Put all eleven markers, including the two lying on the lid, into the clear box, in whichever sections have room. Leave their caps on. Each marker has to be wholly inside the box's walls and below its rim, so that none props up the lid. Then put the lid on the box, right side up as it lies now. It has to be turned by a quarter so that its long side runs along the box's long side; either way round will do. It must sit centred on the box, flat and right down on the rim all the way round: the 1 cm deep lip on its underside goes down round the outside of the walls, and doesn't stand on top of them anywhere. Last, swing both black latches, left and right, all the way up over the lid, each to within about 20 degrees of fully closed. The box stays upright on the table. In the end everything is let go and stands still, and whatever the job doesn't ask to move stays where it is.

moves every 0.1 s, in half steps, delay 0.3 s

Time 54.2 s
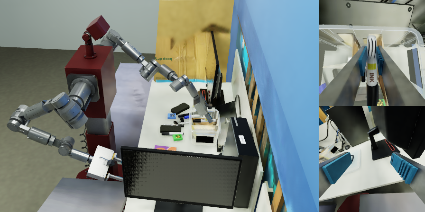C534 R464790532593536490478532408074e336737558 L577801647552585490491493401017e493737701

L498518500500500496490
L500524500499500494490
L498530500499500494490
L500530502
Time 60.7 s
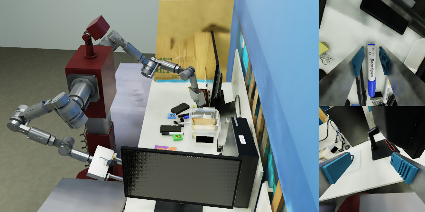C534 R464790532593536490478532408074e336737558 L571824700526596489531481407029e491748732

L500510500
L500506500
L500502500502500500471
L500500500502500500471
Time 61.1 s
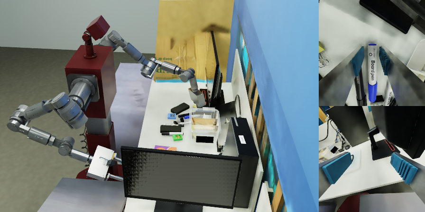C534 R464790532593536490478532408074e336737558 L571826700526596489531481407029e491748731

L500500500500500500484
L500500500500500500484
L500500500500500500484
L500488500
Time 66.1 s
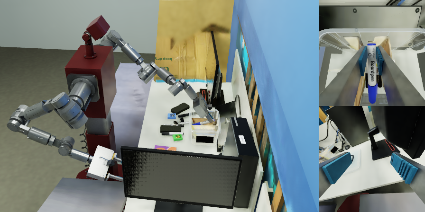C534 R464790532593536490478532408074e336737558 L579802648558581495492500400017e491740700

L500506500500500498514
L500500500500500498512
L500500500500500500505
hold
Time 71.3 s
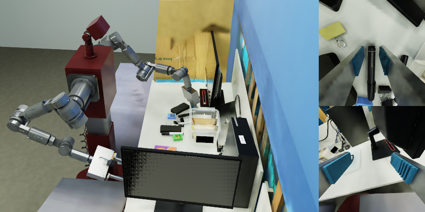C534 R464790532593536490478532408074e336737558 L561825705528596494538483409029e483759737

L500506500
L498502500500500500471
L500500500500500500471
L500500500500500500484
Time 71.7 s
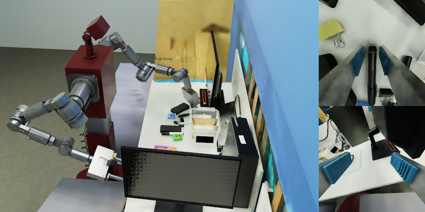C534 R464790532593536490478532408074e336737558 L561827705528596494538483409029e482759737

L500500500500500500484
L500500500500500500484
L500488500
L500476500
L500476500
L500488500
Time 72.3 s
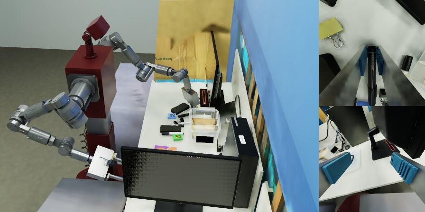C534 R464790532593536490478532408074e336737558 L561825705528596494538483409017e482759737

hold
hold
hold
L505482489e509492491
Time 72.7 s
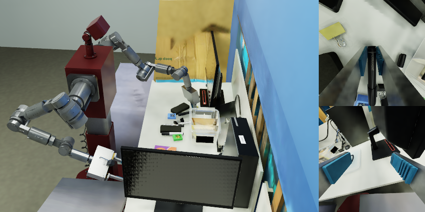C534 R464790532593536490478532408074e336737558 L561823705528596494537483409017e483758736

L514434462502504500490e527472471
L521380435506508497490e545450449
L520350425509508493490e548436438
L511356436509508491490e540436445
L504400459507506493490e524456463
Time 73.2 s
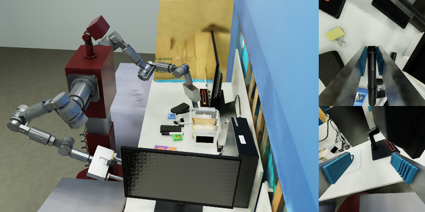C534 R464790532593536490478532408074e336737558 L563810698528596495535485408017e487753732

L500460486e510480483
L500492498
hold
hold
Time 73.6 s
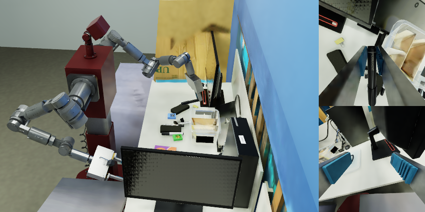C534 R464790532593536490478532408074e336737558 L565789688532595498531488406017e493744723

hold
L507500487500502498490e501496494
L519500450497510492490e504492477
L532498404496518486490e506486459
L540494367496526480490e506478443
L541486343497530474490e503474433
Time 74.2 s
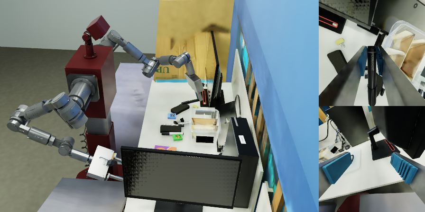C534 R464790532593536490478532408074e336737558 L568789682535594496526486405017e494742719

L534478333497532470490e500472430
L524470336497534470490e497472434
L516468355497532472490e494472442
L508470385498526478490e493478454
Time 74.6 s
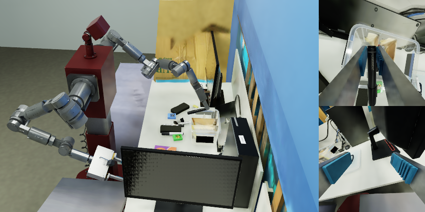C534 R464790532593536490478532408074e336737558 L575787654548586486505482402017e494738709

L503480431498516486490e495486472
L501490474499506494490e499496490
L500498496
hold
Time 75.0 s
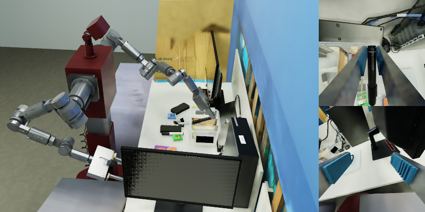C534 R464790532593536490478532408074e336737558 L577781629558578475484481403017e494733699

hold
hold
hold
L502512500500500498490
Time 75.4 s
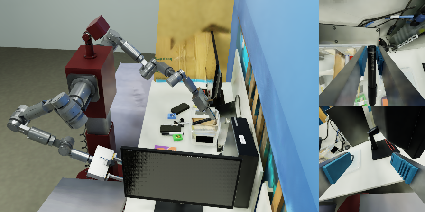C534 R464790532593536490478532408074e336737558 L577781629558577475483481403017e493734698

L502524498500500496490
L500530498499500494490
L500528500
L502530502500500496490
L502528500499500494490e486530500
L500520500e487524495
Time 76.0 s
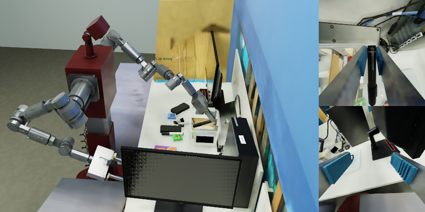C534 R464790532593536490478532408074e336737558 L577787629561575475483481403017e492738699

L500520502500500498490
L502524498500500496490
L502530500499500494490
L502528500
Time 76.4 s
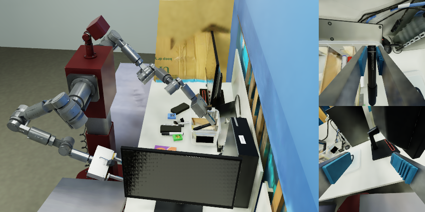C534 R464790532593536490478532408074e336737558 L578791629563573475482482403017e490742699

L500528500500500496490
L500528500499498494490e483526496
L500518500e485520494
L500520500500500498490
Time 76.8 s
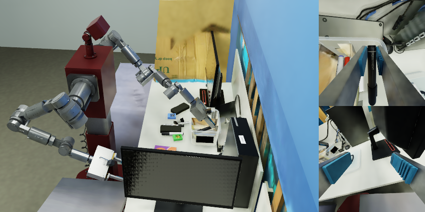C534 R464790532593536490478532408074e336737558 L579797629566571474482482403017e488746699

L502524498500500496490
L500530500499500494490
L500528498499502494490
L502528500499500494490
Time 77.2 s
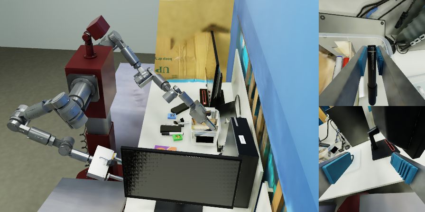C534 R464790532593536490478532408074e336737558 L579803629569568475482482403017e486750699

L502528500
L500518500
L500504498500502498514
L500500500500500498512e494508497
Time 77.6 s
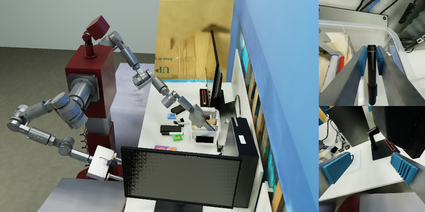C534 R464790532593536490478532408074e336737558 L579808630571566475481483403017e484752699

L498500498500500500506
hold
hold
hold
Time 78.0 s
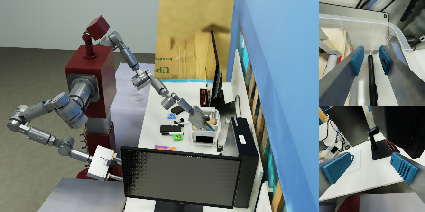C534 R464790532593536490478532408074e336737558 L579808629571565474481483403029e483753698

L500488500
L500476500
L500472500
L500472502
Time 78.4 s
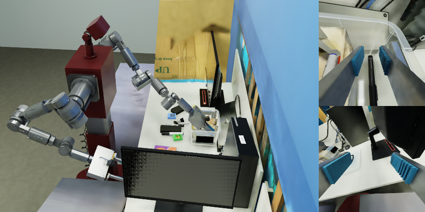C534 R464790532593536490478532408074e336737558 L579807628571565474480483403029e484753698

L500472502
L500484500
L500484500
L500476500
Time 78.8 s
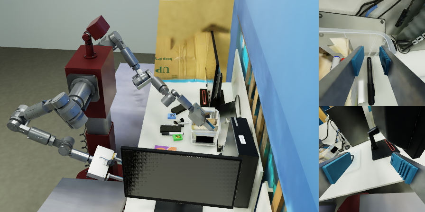C534 R464790532593536490478532408074e336737558 L579801628571565474480483404029e484752699

L502470500
L502472500
L500472500
L500482500
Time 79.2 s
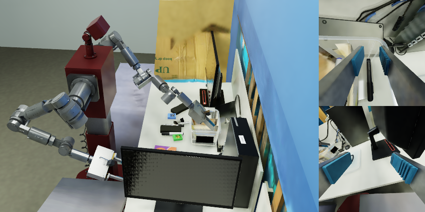C534 R464790532593536490478532408074e336737558 L579797628571565474480483403029e485751699

L500494500
hold
hold
hold
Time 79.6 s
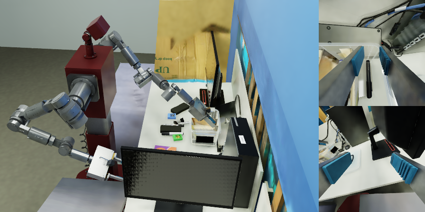C534 R464790532593536490478532408074e336737558 L579793628571565474480483404029e486750700

L494504505502500500500e496506502
L481510514508498497500e487522505
L463516528513494493500e475542511
L444518542517490490500e462556516
L430514558517486488500e450566522
L419504571513482487500e440572525
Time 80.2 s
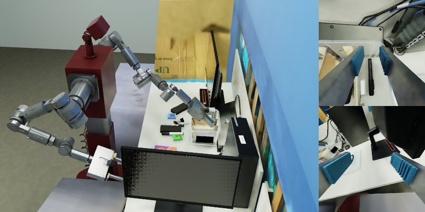C534 R464790532593536490478532408074e336737558 L575794631573564479482488402029e482755701

L412496582509478489500e432570525
L409490588505474489500e430562522
L409488592501472492500e432554521
L417488587497472494500e438542519
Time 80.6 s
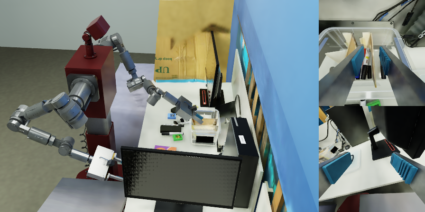C534 R464790532593536490478532408074e336737558 L556794648582558497497499400029e470769706

L435490571496476496500e451530515
L459496545498486500500e469518509
L484500518e488508503
L496502502
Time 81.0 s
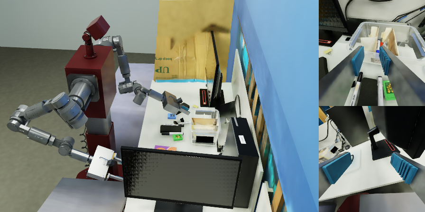C534 R464790532593536490478532408074e336737558 L542792663583555510514498401029e460777709

hold
hold
hold
L505518508500504502500e500504516
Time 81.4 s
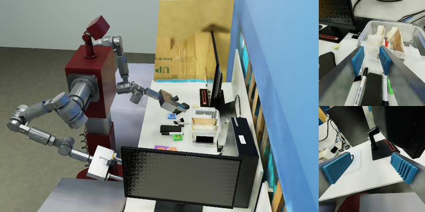C534 R464790532593536490478532408074e336737558 L540792665583555512516498401029e457779712

L513564525503514512500e498510553
L519608546504522522500e498510589
L517620563503522524500e498504607
L511602565500518520500e495498599
L507562548500512514500e495496567
L502522522499504506500e499498528
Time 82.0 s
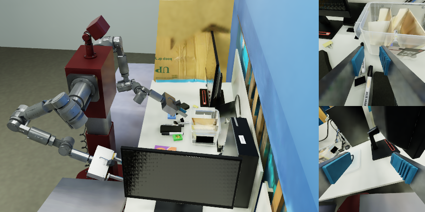C534 R464790532593536490478532408074e336737558 L543811673576565502503500400029e457780724

L500502504
hold
hold
hold
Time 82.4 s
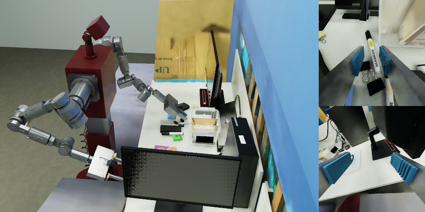C534 R464790532593536490478532408074e336737558 L544818680572569498498500400029e456780734

L506510499
L510520497
L510522495500498500500e483510476
L508514497e479512474
L506514499
L508514501
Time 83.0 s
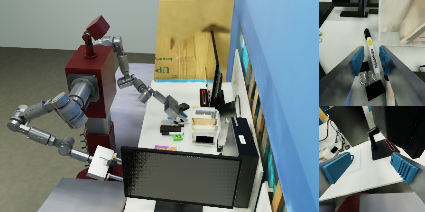C534 R464790532593536490478532408074e336737558 L546821679572569499498500400029e456780733

L508514499
L508512499e491504487
L508510499e490506485
L506510499
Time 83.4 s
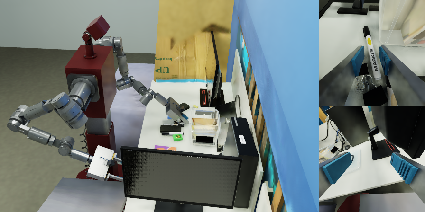C534 R464790532593536490478532408074e336737558 L547825679572569499498500400029e454781730

L506510499
L504506500
L502502500500500500471
L500500500500500500471
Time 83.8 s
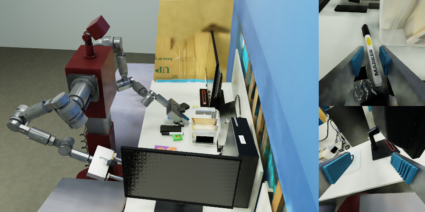C534 R464790532593536490478532408074e336737558 L548827679572569499498500400029e453782729

L500500500500500500488
L500500500500500500488
L500500500500500500488
L494490501
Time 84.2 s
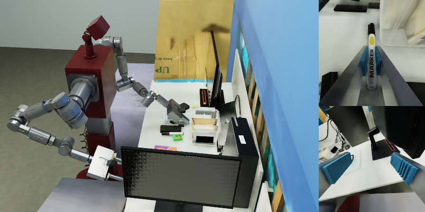C534 R464790532593536490478532408074e336737558 L549827679572569499499500400013e453782729

L488480501
L486476502
L490486499
L496496498e491504491
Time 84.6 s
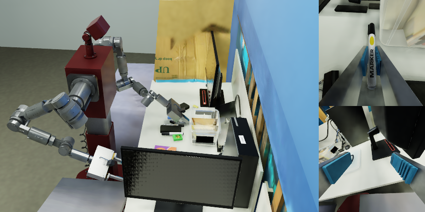C534 R464790532593536490478532408074e336737558 L548825679572569499499499400013e453782729

Le491504491
hold
hold
hold
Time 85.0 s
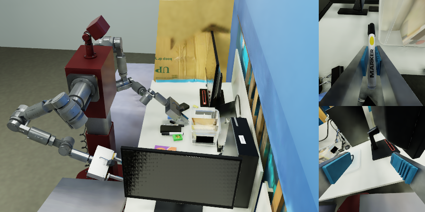C534 R464790532593536490478532408074e336737558 L546823679572569499499500400013e451782729

L507488513500496500490e504498498
L527460547500486504490e517494492
L541428582497478510490e533486484
L537404599492476515490e542482479
L518396595486480518490e546476477
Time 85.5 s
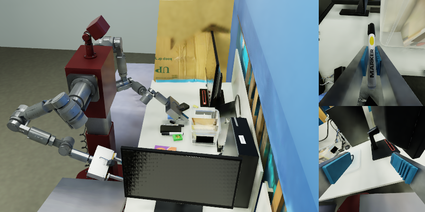C534 R464790532593536490478532408074e336737558 L548820683571570502503500400012e453781727

L498398577482488518490e546474475
L482410554480496516490e542474475
L477430533483502512490e532478480
L484458516489504505490e519486488
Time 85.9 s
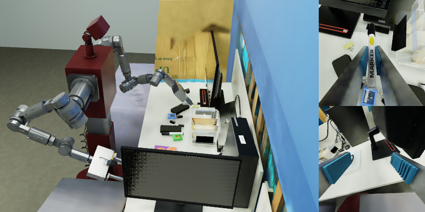C534 R464790532593536490478532408074e336737558 L552798703561579505517493402012e461777724

L494484505e506496495
hold
hold
hold
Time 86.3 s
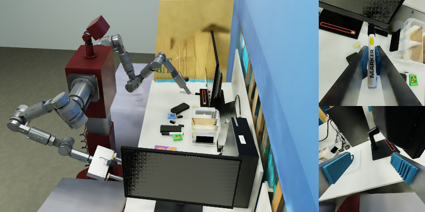C534 R464790532593536490478532408074e336737558 L549789707557582497516486402012e466774721

hold
L505500491e504498496
L516502466502502500490e509494491
L531506432502506498490e518488484
L540508405504508496490e524482477
L546508384505510493490e529478471
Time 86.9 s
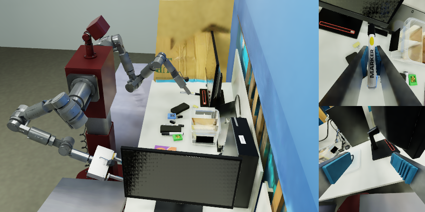C534 R464790532593536490478532408074e336737558 L551789704557582497515486402012e468773719

L544508368507514491490e531472467
L539508363509514487490e532470464
L534506368510514485490e530468465
L527506378510516485490e526468465
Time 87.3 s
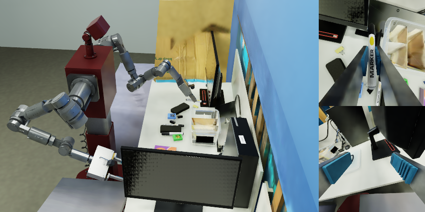C534 R464790532593536490478532408074e336737558 L561792677561579496506490401012e474768713

L521504395510514483490e523470469
L517504416510512485490e519474474
L512502440507510487490e514478480
L506500467503506492490e507488489
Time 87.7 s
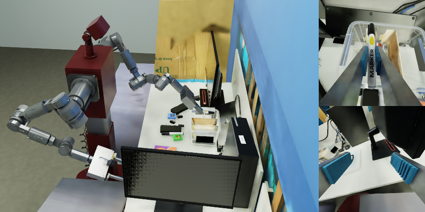C534 R464790532593536490478532408074e336737558 L566794653569572495496497400012e479762707

L503500488e503494494
hold
hold
hold
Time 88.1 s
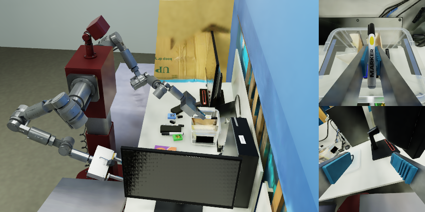C534 R464790532593536490478532408074e336737558 L568794648572569494492500400012e480759704

hold
L500510496500498504490
L501520494501498508490
L502524496501500508490
L502528500501500506490
L500530500499500506490
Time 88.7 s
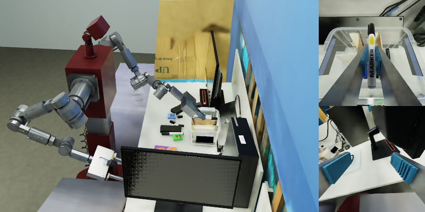C534 R464790532593536490478532408074e336737558 L568797647570571495493500400012e481759703

L500528500499500506490
L500528500501500508490
L500520500
L500518500500500504490
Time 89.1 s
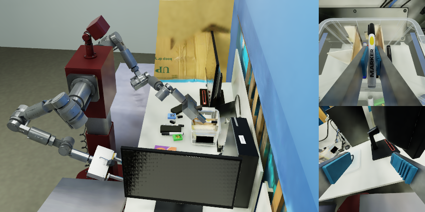C534 R464790532593536490478532408074e336737558 L568802647567574495493500400012e481758702

L500526500501500506490
L500528500501500506490
L500526500501500506490e510488501
L500528500501500508490e512486501
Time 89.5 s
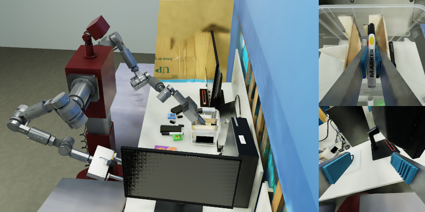C534 R464790532593536490478532408074e336737558 L568807647564577496493500400012e481757701

L502518498
L500506500500502502514
L500500498500502500512
L500500500500500500505
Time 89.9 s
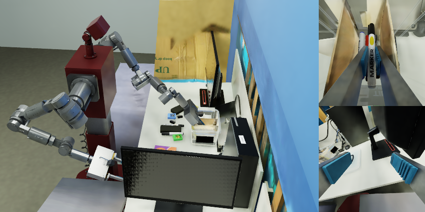C534 R464790532593536490478532408074e336737558 L568812647560580496493500400012e482755700

hold
hold
hold
L500488500
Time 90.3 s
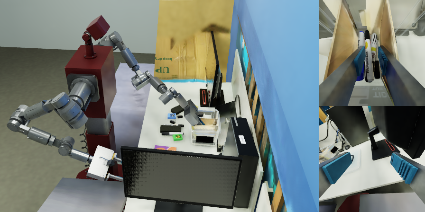C534 R464790532593536490478532408074e336737558 L568812646560580495492500400025e483755700

L500476500
L500472500
L500472500
L500472500
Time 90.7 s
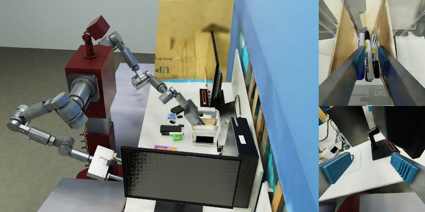C534 R464790532593536490478532408074e336737558 L568810646560580495492500400025e483755700

L502472500
L500472500
L500472500
L500472500
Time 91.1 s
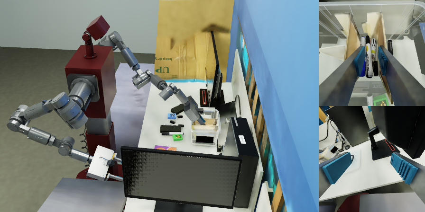C534 R464790532593536490478532408074e336737558 L568804646560580495492500400025e484753700

L500472500
L500470500e513484507
L500472500e515482506
L502484502
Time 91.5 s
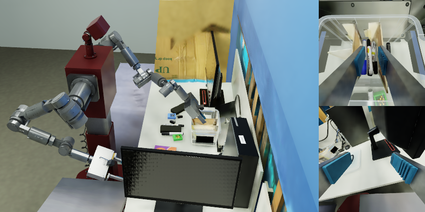C534 R464790532593536490478532408074e336737558 L568798646560580496492500400024e485751700

L500496502
hold
hold
hold
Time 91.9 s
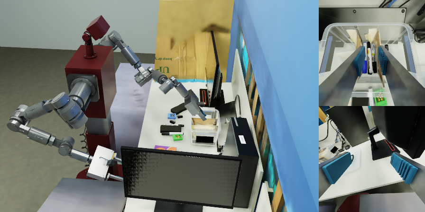C534 R464790532593536490478532408074e336737558 L568794646560580495492500400024e487749701

hold
L489502505498498504500e498502504
L460506520496498519500e497512512
L425508536493498531500e494520523
L402504547490500539500e491526531
L397498551492506539500e490528533
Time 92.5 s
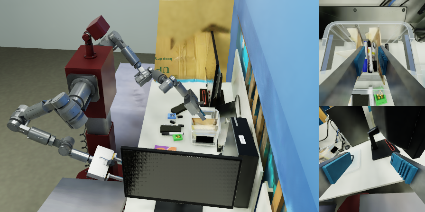C534 R464790532593536490478532408074e336737558 L564795648555583495493498400024e487750703

L410492546493508531500e489524529
L441494531496506519500e492516519
L477498513499502506500e497506508
L496500502
